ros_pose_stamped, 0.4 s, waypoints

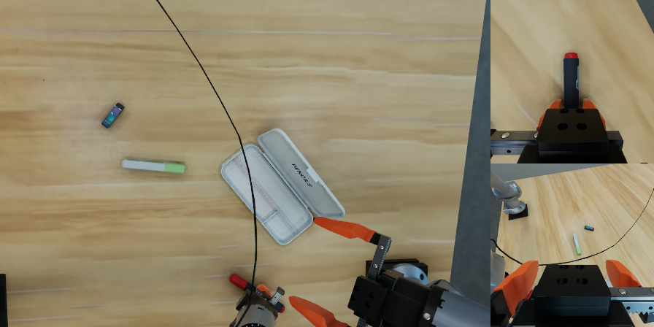R 173 -138 317, 21 73 -65, 95 -31 -4, 91. L -13 -120 13, -12 -17 -98, -81 59 -1, 27. Camera 341 -15 734, -12 -11 -99, 0 -99 11
right_pose: {position: {x: 0.1727, y: -0.1377, z: 0.3168}, orientation: {x: -0.739, y: -0.529, z: -0.327, w: 0.259}}
right_gripper: {position: 0.0906}
left_pose: {position: {x: -0.0131, y: -0.1199, z: 0.0129}, orientation: {x: 0.452, y: -0.886, z: 0.050, w: 0.091}}
left_gripper: {position: 0.0266}

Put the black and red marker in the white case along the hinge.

right_pose: {position: {x: 0.1726, y: -0.1377, z: 0.3167}, orientation: {x: -0.739, y: -0.529, z: -0.327, w: 0.259}}
left_pose: {position: {x: -0.0129, y: -0.1169, z: 0.0150}, orientation: {x: 0.452, y: -0.886, z: 0.049, w: 0.091}}
left_gripper: {position: 0.0064}
